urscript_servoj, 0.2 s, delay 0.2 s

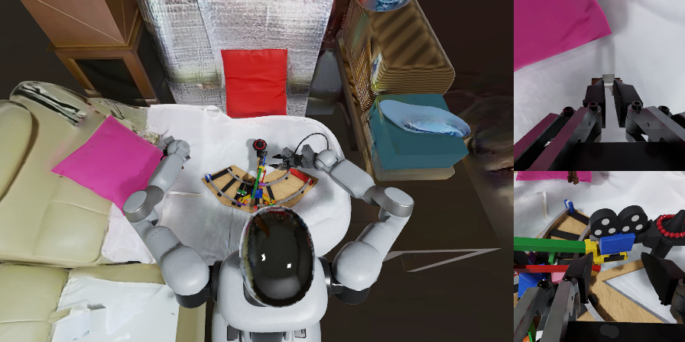R joints -1 47 -55 70 56 -5 -36, 604 -53 218, 32 78 -54, 91 -40 -5, 52. L joints -1 -51 47 -51 -119 28 -53, 665 463 128, 33 30 -90, 59 -81 -5, 12. Camera -80 34 1396, 47 -1 -88, -2 -100 -1
servoj([-0.0178, 0.8196, -0.9569, 1.2257, 0.9747, -0.0955, -0.6237]) # right
rq_move(120) # right
servoj([-0.0127, -0.8922, 0.8268, -0.8835, -2.0816, 0.4886, -0.9234]) # left
rq_move(224) # left

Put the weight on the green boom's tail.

servoj([0.1773, 0.9453, -1.0290, 1.1004, 0.8814, -0.2782, -0.8334]) # right
rq_move(30) # right
rq_move(255) # left
